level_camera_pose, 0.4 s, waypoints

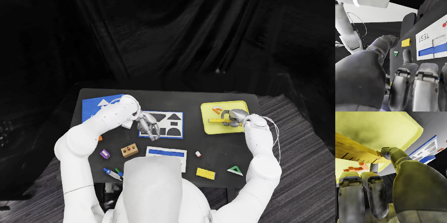R 336 1117 471, -49 87 2, -5 -1 -100, 18, tips -42 -83 196, -41 -108 196, -22 -77 99, -3 -78 93, 16 -85 82. L -66 978 312, 31 32 -89, 35 83 42, 21, tips -47 77 196, -47 105 194, -28 75 100, -8 77 94, 9 86 86. Camera 1154, 0 90 43, 100 0 0
R584779368451587502495499400018t500500500i500500500m500500500r500500500l500500500 L483745328531532411535583542021t500500500i500500500m500500500r500500500l500500500

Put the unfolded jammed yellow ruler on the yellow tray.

R584782368451587502496499400003 L483745328531532411535583542023t500501500
